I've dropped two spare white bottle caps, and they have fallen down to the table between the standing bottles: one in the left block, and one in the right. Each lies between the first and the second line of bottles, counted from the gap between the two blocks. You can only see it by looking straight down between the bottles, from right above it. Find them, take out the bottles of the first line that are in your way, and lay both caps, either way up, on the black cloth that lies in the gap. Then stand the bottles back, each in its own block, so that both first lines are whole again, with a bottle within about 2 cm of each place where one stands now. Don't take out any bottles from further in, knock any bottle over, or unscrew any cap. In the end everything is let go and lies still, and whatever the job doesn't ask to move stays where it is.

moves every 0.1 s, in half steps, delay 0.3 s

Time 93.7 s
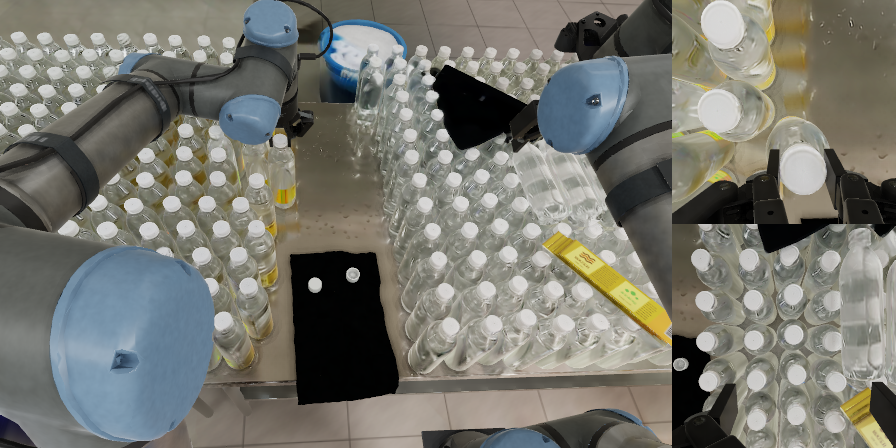C556 R588617368499597523600500506087 L479660406498597523600500506032

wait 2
L490504497
L478508495
L468510492
L468508494
L468508492
L468508492
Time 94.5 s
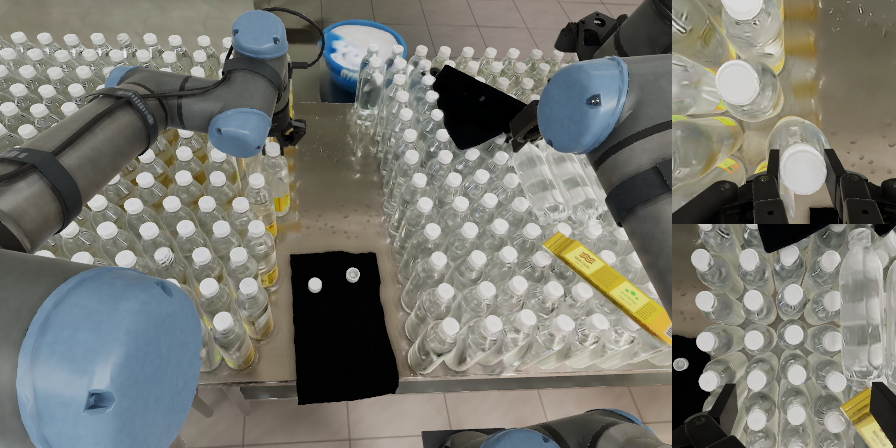C556 R588617368499597523600500506087 L475662403498597523600500506032

L480506495
L486506497
L488508497
L488512497
L494510498
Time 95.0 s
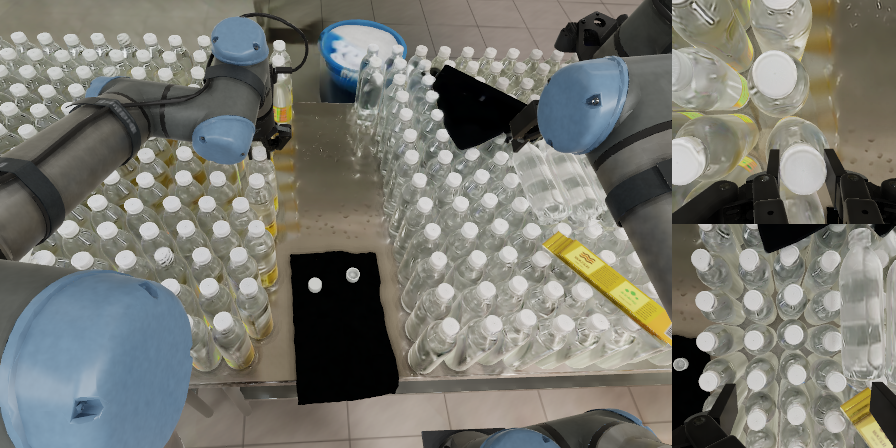C556 R588617368499597523600500506087 L469663401498597523600500506032

L498506500500500500514
L498504498500500500514
L500500500500500500514
L500502500500500500510
L500486500
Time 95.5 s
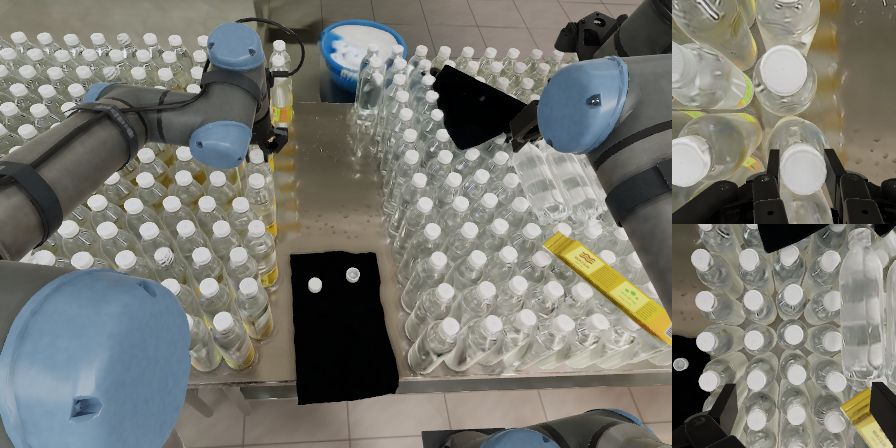C556 R588617368499597523600500506087 L468665401498597523600500506033

L500468500
L500438496498500500540
L500420494500500500540
L500426492500500500540
L500442492500500500530
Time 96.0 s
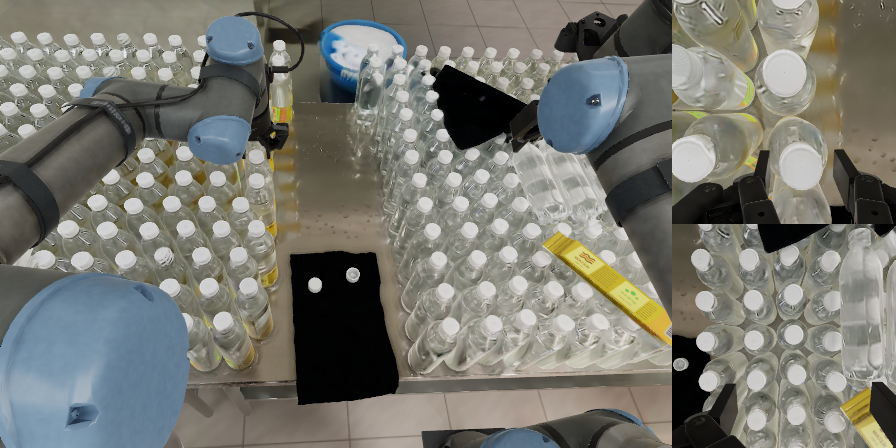C556 R588617368499597523600500506087 L467661401498597523600500506045

L500472494500500500518
L500486498500500500505
hold
hold
hold
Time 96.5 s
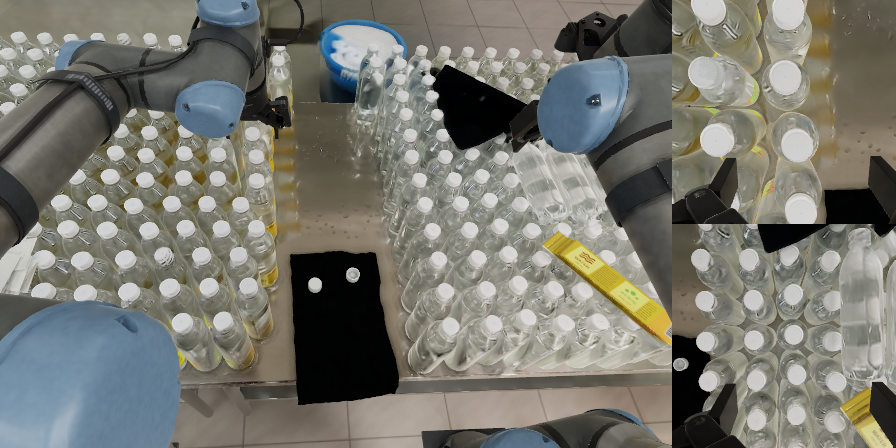C556 R588617368499597523600500506087 L467648400498597523600500506087

hold
L480490495
L423460478
L350420448
L300392410498500500500
L288382375
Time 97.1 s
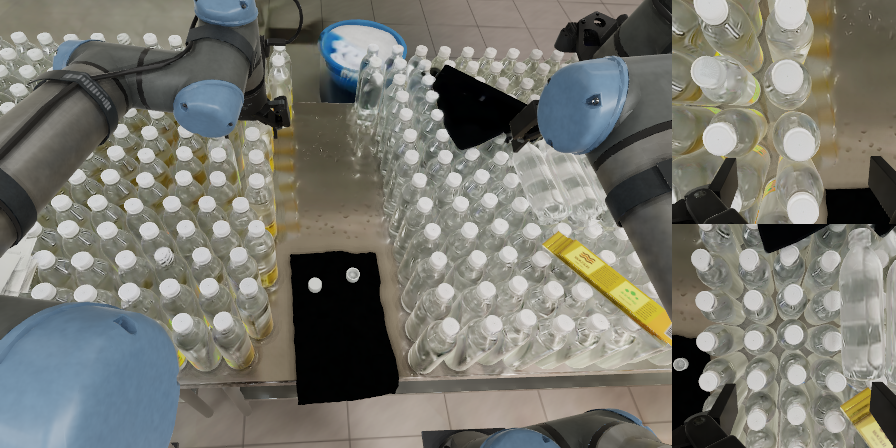C556 R588617368499597523600500506087 L465647399498597523600500506087

L305390352
L344410348
L391434366
L438462411502500500500
L476484459
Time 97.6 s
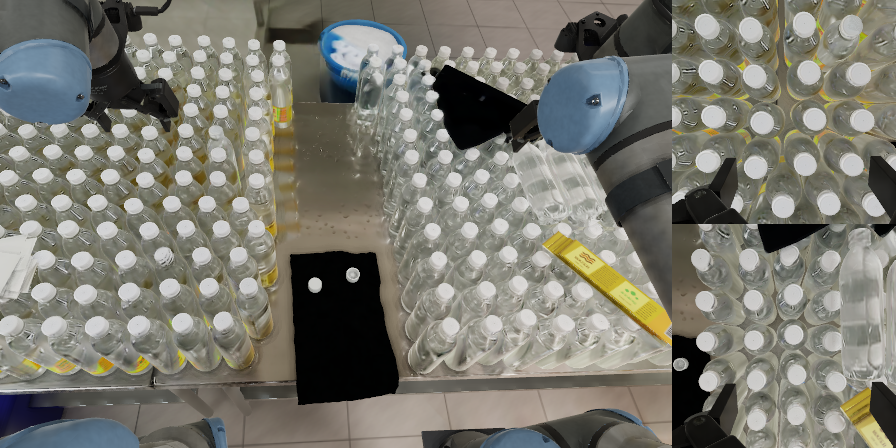C556 R588617368499597523600500506087 L423624375498598522600500506087

L497498490
hold
hold
hold
hold
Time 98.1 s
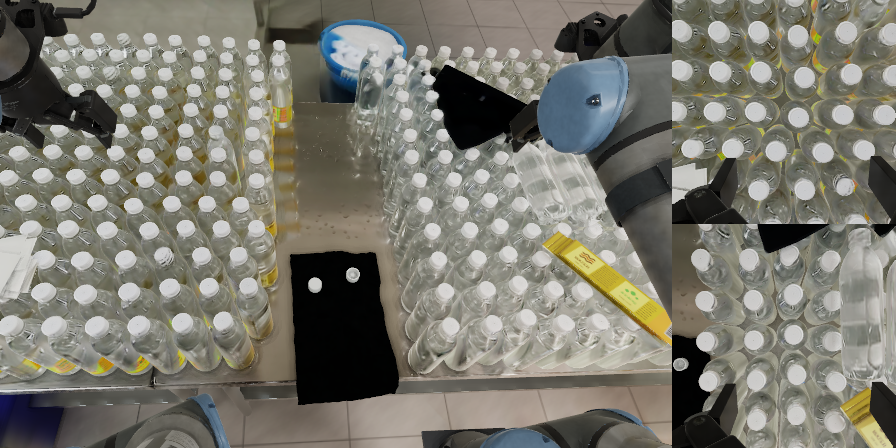C556 R588617368499597523600500506087 L411616360498597523600500506087

hold
hold
hold
hold
hold
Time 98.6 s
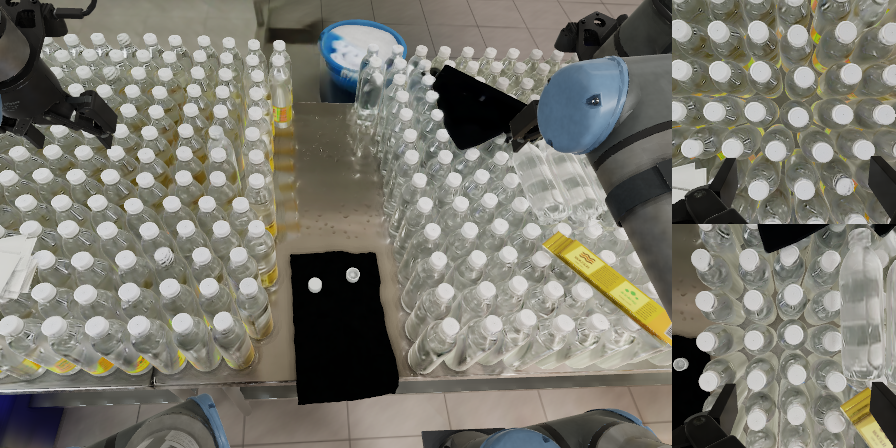C556 R588617368499597523600500506087 L412617360498597523600500506087

hold
hold
hold
hold
hold
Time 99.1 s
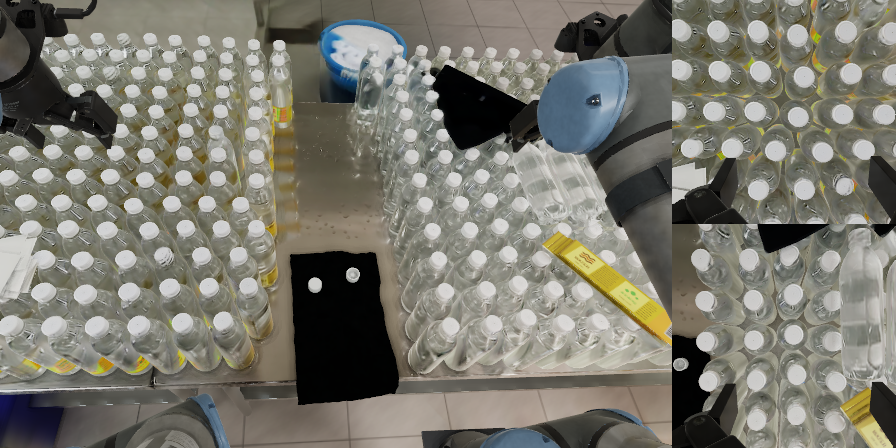C556 R588617368499597523600500506087 L412617360498597523600500506087

done
